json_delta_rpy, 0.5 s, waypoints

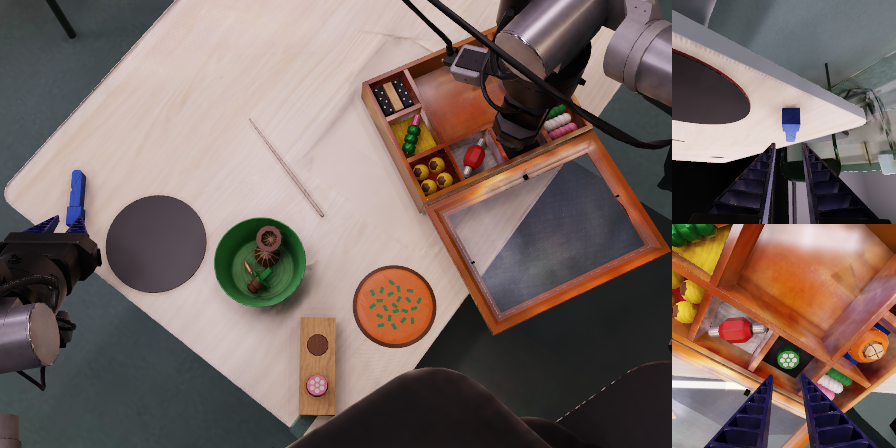R 353 -449 71, -1 -1 -100, 47 -88 0, 30. L 576 125 49, 53 -34 -78, 54 84 1, 29. Camera 136 -16 1105, 23 -14 -96, -54 -84 0

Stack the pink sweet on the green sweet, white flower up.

{"right": {"position": {"x": -27.8, "y": 149.5, "z": 18.0}, "rotation": {"roll": 6.6, "pitch": -0.1, "yaw": 33.5}, "grip": 0.36}, "left": {"position": {"x": 0.1, "y": -0.3, "z": 0.2}}}
